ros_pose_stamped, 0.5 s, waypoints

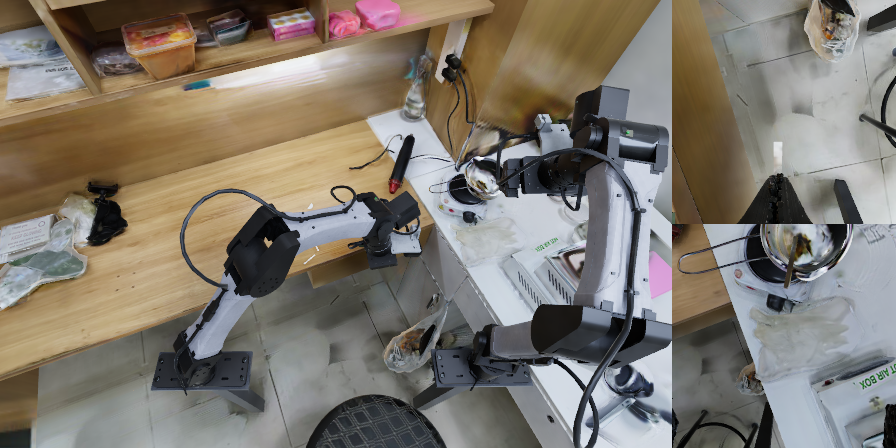R 276 -361 308, 45 -1 -89, -1 -100 1, 94. L 257 -107 29, 6 -19 -98, -99 -11 -4, 2. Camera -162 17 857, 54 -1 -84, -1 -100 0
right_pose: {position: {x: 0.2756, y: -0.3612, z: 0.3078}, orientation: {x: 0.973, y: -0.002, z: 0.232, w: 0.005}}
right_gripper: {position: 0.0940}
left_pose: {position: {x: 0.2565, y: -0.1074, z: 0.0294}, orientation: {x: 0.739, y: -0.666, z: 0.088, w: 0.051}}
left_gripper: {position: 0.0022}

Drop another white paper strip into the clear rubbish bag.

right_pose: {position: {x: 0.2755, y: -0.3611, z: 0.3078}, orientation: {x: 0.973, y: -0.002, z: 0.232, w: 0.005}}
left_pose: {position: {x: 0.1767, y: -0.2473, z: 0.0135}, orientation: {x: 0.773, y: -0.581, z: 0.205, w: 0.150}}
left_gripper: {position: 0.0000}
